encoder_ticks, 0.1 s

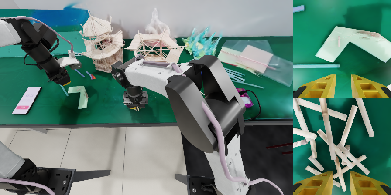R joints 44 130 99 -59 0 40, 308 -7 16, 0 1 -100, 7 -100 -1, 18. L joints 2 116 96 -70 0 49, 387 325 99, 0 1 -100, -72 -69 -1, 17. Camera 60 -78 528, 50 5 -86, 5 -100 -3
2553,3528,3176,1377,2050,2509,18,2071,3368,3146,1247,2050,2601,17

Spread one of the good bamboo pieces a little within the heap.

2553,3529,3178,1377,2050,2508,13,2071,3368,3146,1247,2050,2601,18
